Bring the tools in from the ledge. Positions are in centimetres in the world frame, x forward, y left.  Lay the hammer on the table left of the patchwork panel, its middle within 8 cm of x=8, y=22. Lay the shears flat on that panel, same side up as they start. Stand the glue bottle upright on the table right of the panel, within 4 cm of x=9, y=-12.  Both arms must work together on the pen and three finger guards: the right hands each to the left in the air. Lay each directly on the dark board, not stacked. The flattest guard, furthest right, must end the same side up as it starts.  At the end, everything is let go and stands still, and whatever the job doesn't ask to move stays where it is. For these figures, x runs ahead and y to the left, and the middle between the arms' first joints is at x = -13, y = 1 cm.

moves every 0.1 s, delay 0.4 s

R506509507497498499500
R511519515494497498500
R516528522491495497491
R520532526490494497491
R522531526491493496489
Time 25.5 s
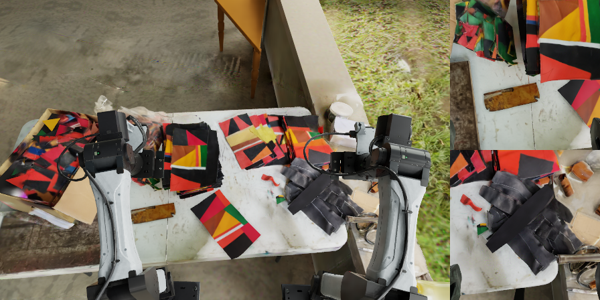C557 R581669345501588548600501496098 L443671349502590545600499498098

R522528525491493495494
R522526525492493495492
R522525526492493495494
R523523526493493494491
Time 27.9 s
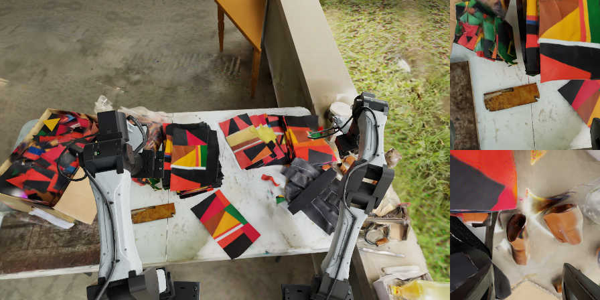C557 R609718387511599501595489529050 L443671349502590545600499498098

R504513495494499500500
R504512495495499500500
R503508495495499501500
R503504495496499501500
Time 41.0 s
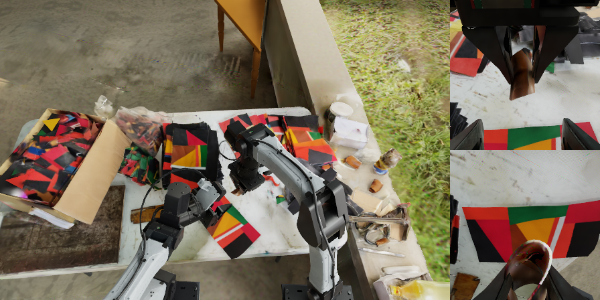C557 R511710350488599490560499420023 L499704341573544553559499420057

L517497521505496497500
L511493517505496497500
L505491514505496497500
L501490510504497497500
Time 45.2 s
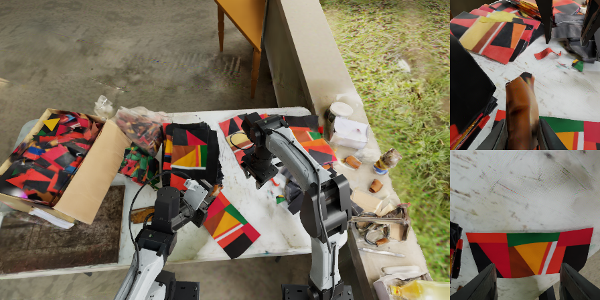C557 R523711358489599488562498422046 L487705343559545567575499434023

R531498511502483497505 L457503492493485505500
R531498512502483497505 L458503490494486504500
R531497511502483497500 L460503488495488503500
R531497511502483497500 L463502486496491502500
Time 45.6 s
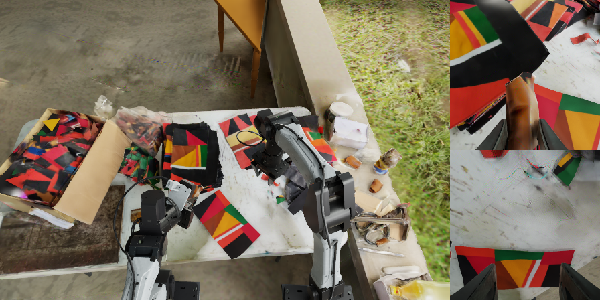C557 R532712361492599488571497430046 L472706343542553574588497452023

R532498511502483497500 L466502485498494502500
R532498511502484496500 L469502484499496501500
R532498512502484496500 L472501484500498500500
R532497512502483496500 L474501484501499500500
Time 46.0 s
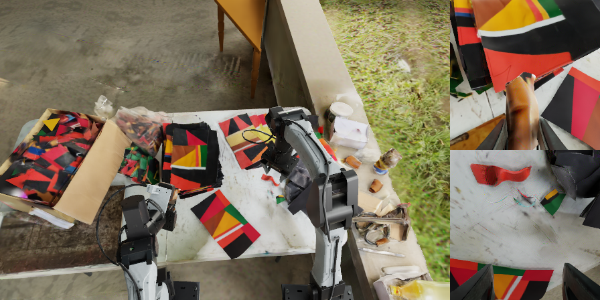C557 R541713364496599487580496440050 L456708341522558579596499473023

R532497512502483497500 L475503484501501499500
R532498511502483497500 L476502484502502499500
R532498511501484497505 L476501485504502499500
R531498512502484496505 L477499486506503500500
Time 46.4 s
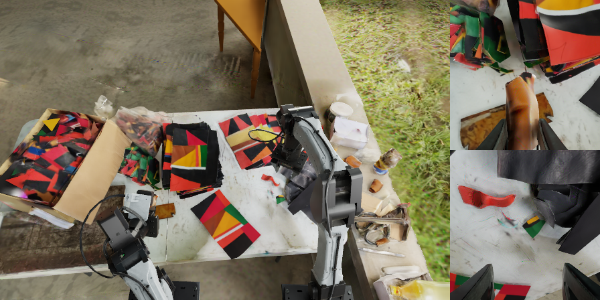C557 R550714368500599488587494451050 L440710336508559580599501489023

R531498513502483496500 L476497487507503500500
R532498512502483496500 L475496489507502500500
R532497514503483497500 L473495490507502501500
R533498515503484497500 L472495491508501501500
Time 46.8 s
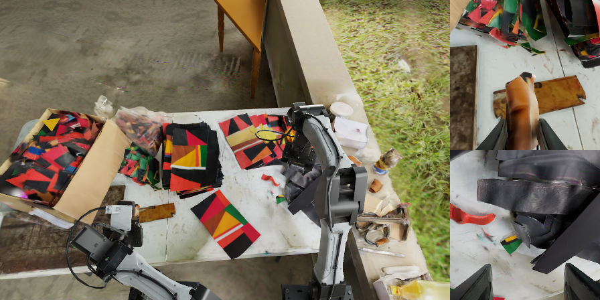C557 R561716371504599488593493465054 L426714328499560580600501500023

R532498516503484497500 L469495492508499502500
R532498517503484497500 L467495493508498502500
R532498517503484496500 L464494494508498502500
R532498516503484496500 L461494494508497502500
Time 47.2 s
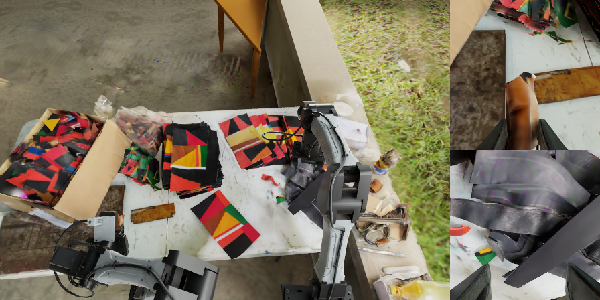C557 R569717373507599489597491477054 L416717323496559580600499505023

R532498515504483496505 L459494494508496502500
R532498516504483497505 L459495495508495502500
R532498517504484497500 L458495496508495501500
R533499518503484497500 L457495496508495500500
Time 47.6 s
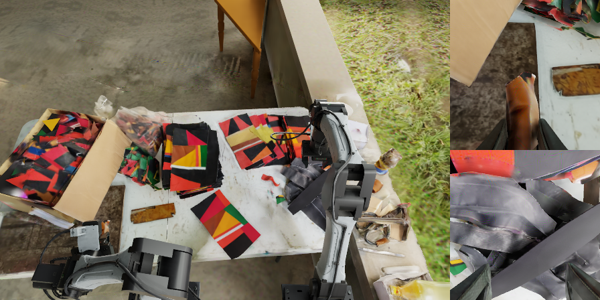C557 R579718377511599490599489492054 L403720318490557582599499512023

R532499517503484496500 L456495496509494500500
R532498516503484496500 L457496496509493499500
R532498515503484496500 L457497496509493499500
R533497516504484496500 L456497496508493498500
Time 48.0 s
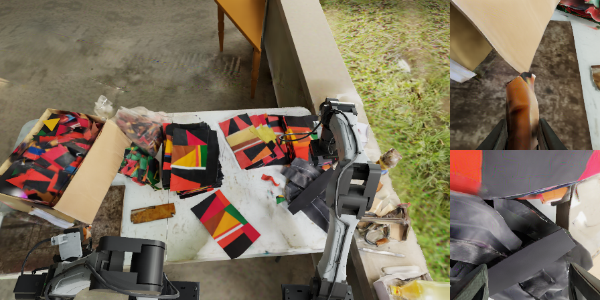C557 R587719380513599493599487504059 L391721315484555582598502518023

R533498516503484496500 L455497496508493498500
R533498517503484496500 L455497495508493498500
R532499517503484496500 L456500495508493498500
R532499516503484497500 L457502495508493498500
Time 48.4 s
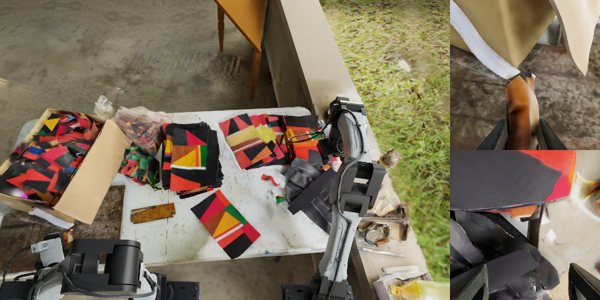C557 R596721383516599495597485517059 L378723313476552582596502527023

R531499515503484497500 L462510497507494498500
R529498515503485497500 L469514498507496498500
R523497512503488497500 L477515499506498498500
R520497512503489497500 L484514500505499499500
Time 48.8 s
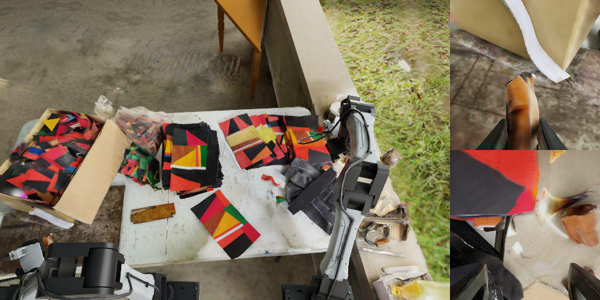C557 R605722387518598499594483530059 L364724310469549581594502535023

R518497511503490497500 L489512500504500499500
R518496511503491497500 L492512501504501499500
R518497510503493497500 L495512501504501498500
R515496508503494498500 L496510501504501498500
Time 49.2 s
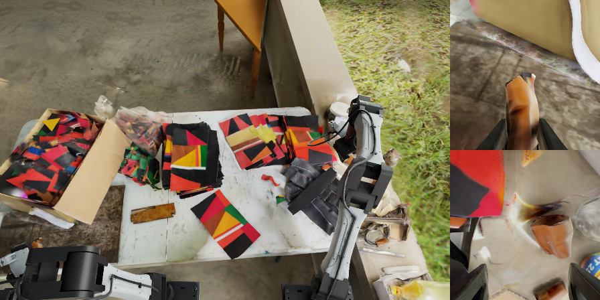C557 R613723389519598501589482541059 L355730309465547581592500540023

R513496507502495498500 L497508501504501498500
R513496508503495498500 L499509501503502498500
R513496508503495498500 L500511501503502497500
R513497506502495498500 L501512501503502497500
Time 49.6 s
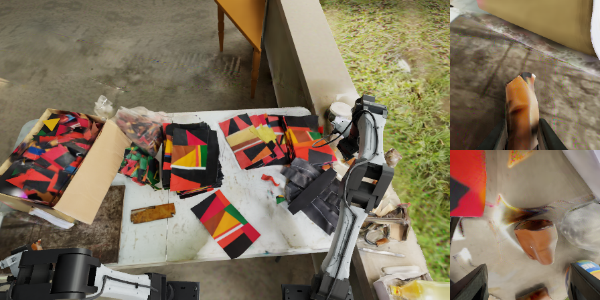C557 R616724391520598503586481548059 L353734309463547581591501541023

R511496506502497499500 L501509502503502498500
R508496505502498499500 L501506502503502498500
R505496503 L502506501503502497500
R503496501 L503506501503502496500
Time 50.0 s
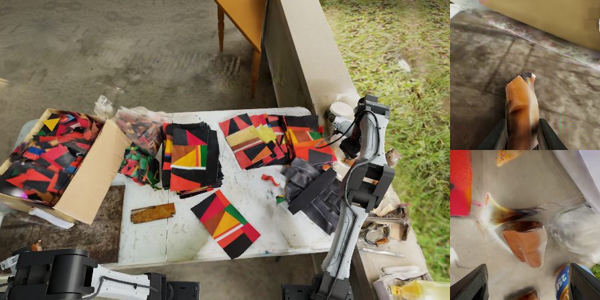C557 R619724392521598505583480552059 L352736309463546581591501541023

R503496501 L503506502503502496500
R503496501 L503506502503502496500
R503496501 L503505501503501497500
R503497501 L503505501501501497500
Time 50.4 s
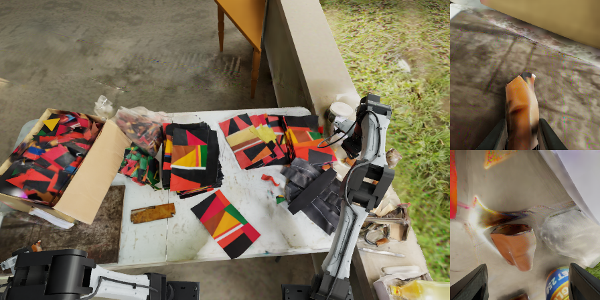C557 R621724394522597506582478552059 L351736309463546581591502541023

R501498501 L503505501
L503505501
L503505500
L503505500
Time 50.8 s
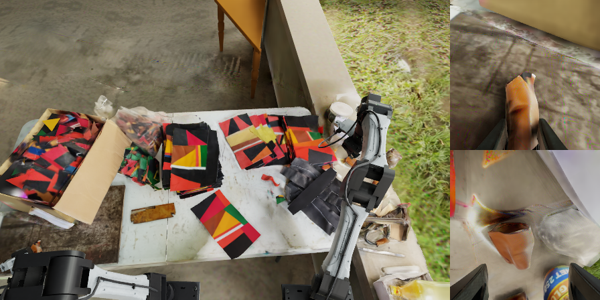C557 R621724394522597507582478553059 L351736309464544582592500540023

L503505499
L503505499
L503505499
L503505499
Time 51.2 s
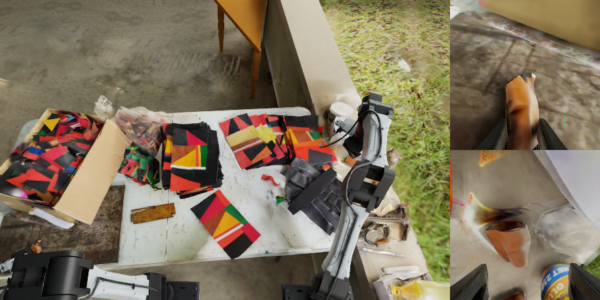C557 R622723394522597507582477553059 L351736309464543583592500540023

L503504499
L502504499
L502504500
L502504500
L502504499
L502503499
L502503499
L502503500
L502503500
L502503500
R499510501497495500500 L502503500500499499518
R498521502494490500500 L502503500500499499518
R498527502493490501500 L501500500501500499511
R499528501494492501500 L496497500
R499523501496495501500 L497488497
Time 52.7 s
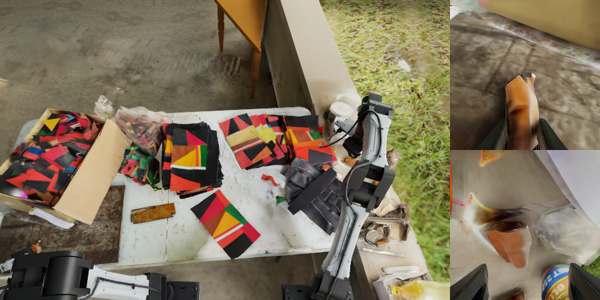C557 R622723394522597507582478553059 L351737308464544582592500540026

R499518501498497500500 L498479495
R499515501 L498479496
R499516500 L498474495
R499513501 L496469494500500504500
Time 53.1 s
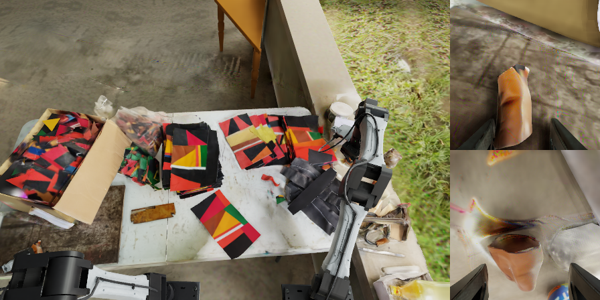C557 R622732394520598502578483560059 L353738309465544583592498540040

R499514500 L494465494500500506500
R499512500 L491463495501500508500
R499509500 L487463496502501511500
R498508499 L484460497502501513500
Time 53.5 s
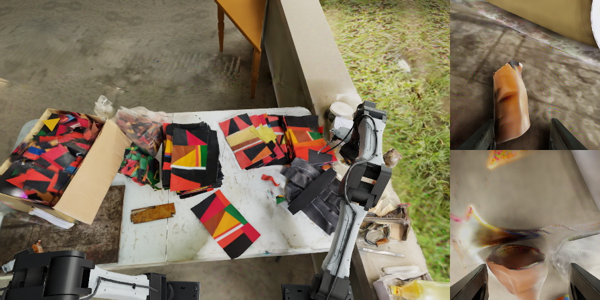C557 R622735394520598501578484561059 L355738308468547582591493540040

R498508498 L483458497502502514500
R498508497 L482455497502502515500
R498508497 L481453496502502516500
R498508497 L481455497502502517500
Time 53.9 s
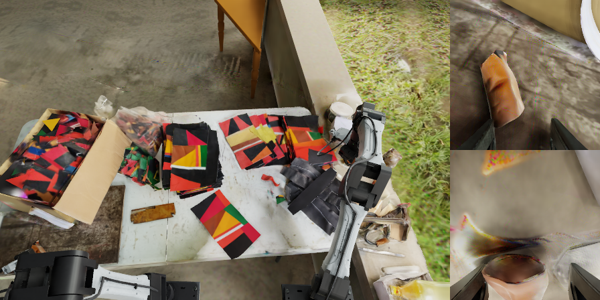C557 R622736394520598502578483561059 L358737307470550581590487541040

R498508497 L481457498502502517500
R498508497 L480460499503502517500
R498508497 L480461499503501517500
R498508497 L479461499503501517500
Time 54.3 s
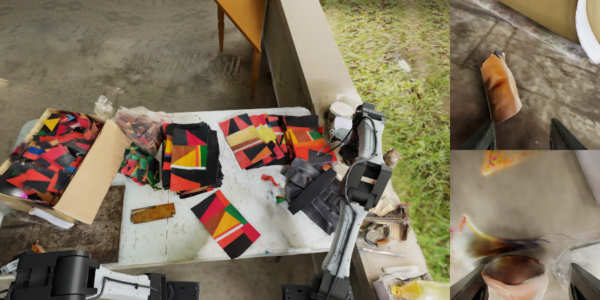C557 R622736394520598502578483561059 L359736306471551581590485541040

R498508497 L479461499503502517500
R498508497 L481464500503502515500
R498508497 L487474501503502511500
R498508497 L496487503503502506500
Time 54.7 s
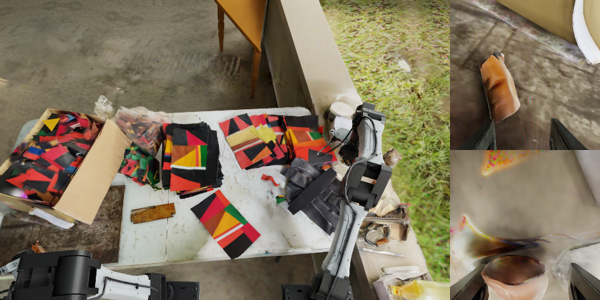C557 R622736394520598502578483561059 L359735306471551581590486541040

R498508497 L501497502
R498508497 L501500501
R498508497 L502502501
R498508497 L502503500
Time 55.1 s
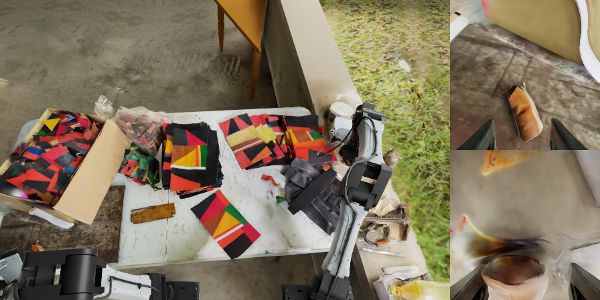C557 R622736394520598502578483561059 L353726305465546582591498541040

R498508497 L502504500
R498508497 L502503500
R498508497 L502503500
R498508497 L502503500
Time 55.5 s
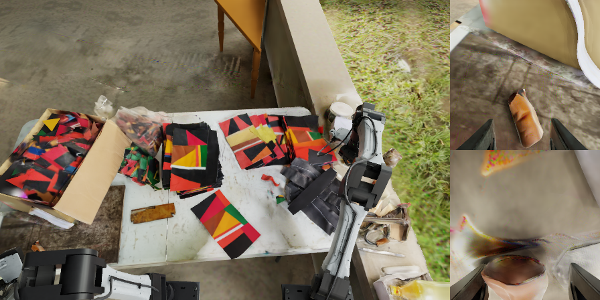C557 R622736394520598502578483561059 L353725306465544583592499540040

R498508497 L502503500
R498508497 L502503500
R498508497 L501503500
R498508497 L500502500
R498508497
R498508497
R497508497501498506500
R497508496504497512500
R496510496506496517500
R495508496507496519500
R495508496504497514500
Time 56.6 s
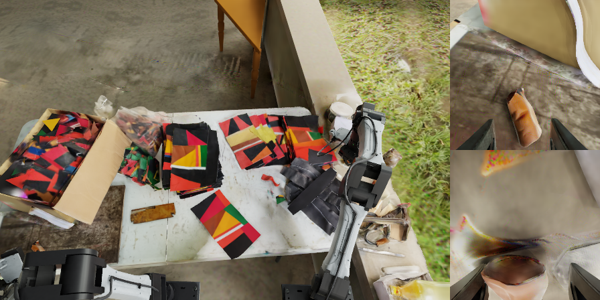C557 R622736395520598502577483561059 L353725306465544583592498539040

R495507496502497509500
R495506496500497505500
R495506495499498504500
R495506495499499504500
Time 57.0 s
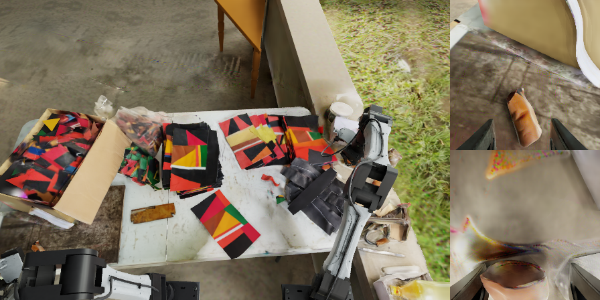C557 R622738395505599510578490561059 L353725306465544583592498539040

R495506495499499503500
R495506496499499503500
R496506496498499502500
R496506496498500503500
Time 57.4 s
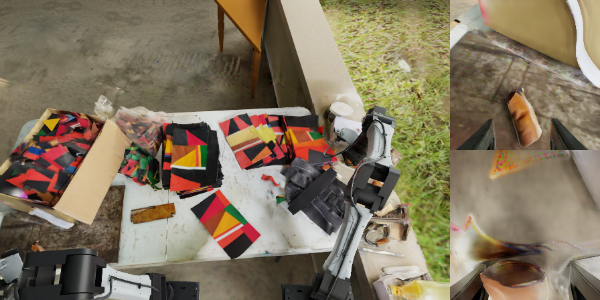C557 R622738395503599511577491563059 L353725306465544583592498539040

R496506496498500503500
R496506496498500503495
R496506496498500502495
R496505496498500502492
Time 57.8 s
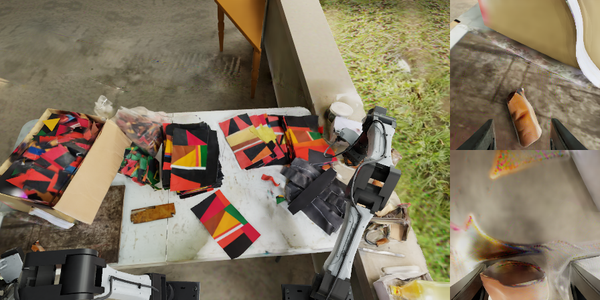C557 R622738395503599512577490563059 L353725306465544583592498539040

R498505497498500501492
R498505498499500501492
R500504499499500500492
R501504499499500500492
R502504500500500499492
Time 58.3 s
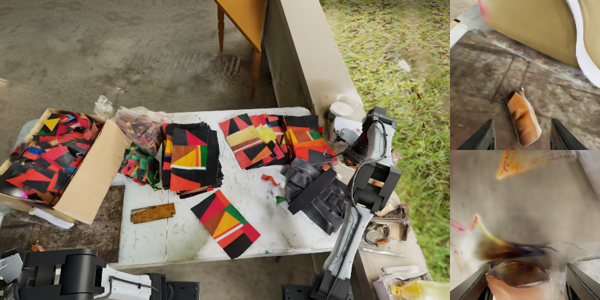C557 R621738394501599511577492563051 L353725306465544583592498539040

R502504501500500499492
R502504500500500499495
R502504500499500499495
R502504499499500499506
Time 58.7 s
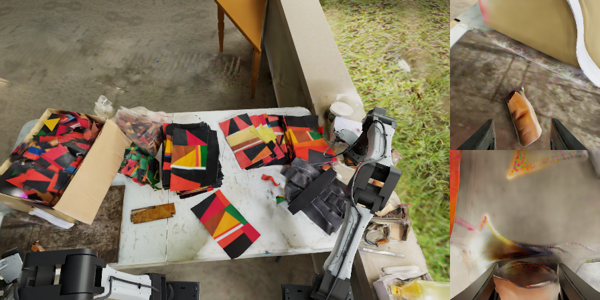C557 R620738394499600510577494563041 L353725306465544583592498540040

R502503500
R503503501
R503503501
R503503501
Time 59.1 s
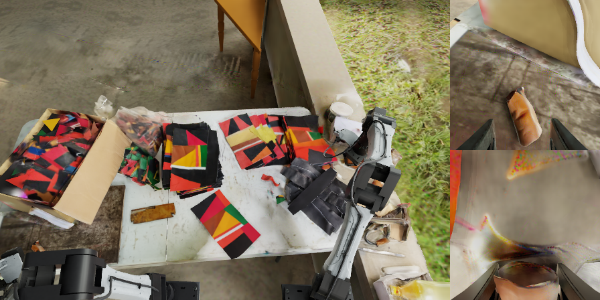C557 R620738394499600510577494563041 L354725306465544583592498540040

R503503501
R503503501
R503503501
R503492501501500498500 L513498503499502500500
R503481501502500498500 L526496506498504500500
R502469501503501497500 L539493508498507500500
R500458500504501497500 L544487510497508501500
R494452500506504496500 L545484511497509502500
R486448498506508496500 L547486513497510502500
R478449494506512496500 L549489513497510501500
R472451495507515495500 L549490512497510500500
R468458495507516495500 L549490512497510500500
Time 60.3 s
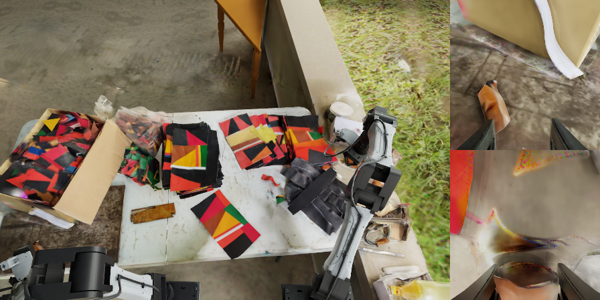C557 R619736393499600509577495563041 L363725307470546583593497536040

R469463498507518495500 L549490512497509500500
R472466499508519495500 L550491512498509500500
R473467499508520495500 L550492511498509499500
R473468498508520495500 L549492511497509499500
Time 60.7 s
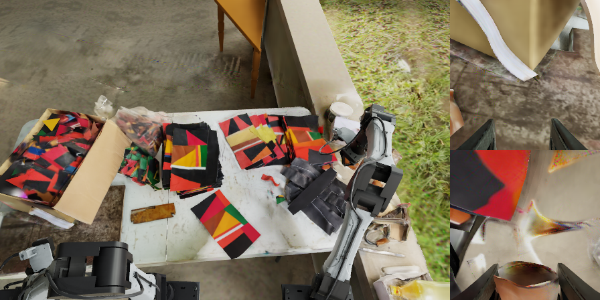C557 R610729387499600506584498555041 L377721311478549584597499526040

R473467498508521495500 L550492512497509499500
R472469498508521495500 L551492513497509499500
R472470497508521496500 L550493512497509498500
R471471497508521496500 L549494512497509497505
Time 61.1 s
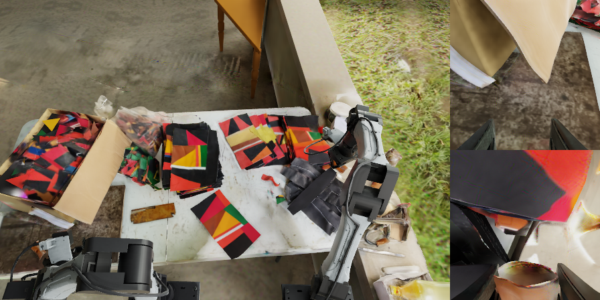C557 R600727383500600505590498543041 L389718315484550585598501519040

R472472496508521496500 L548495512497508497505
R471472496508521496500 L548495513497508497505
R471472496508521496500 L547495513497507496500
R471473496509521496500 L546495513497506495500
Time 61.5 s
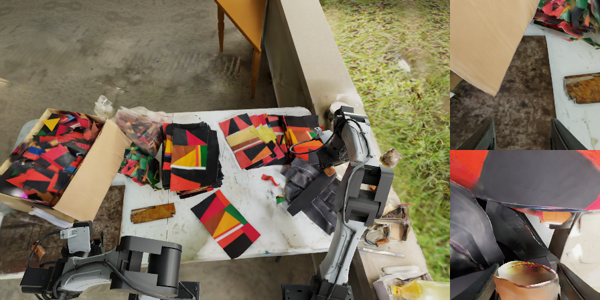C557 R589725379501600503596498528041 L403715320491553585600503509041

R471473496509521497500 L544497512497505495500
R471474495508521497500 L543497512496504495506
R471474496508521497500 L541497512496504495506
R470475494508521497500 L539497513496503495507
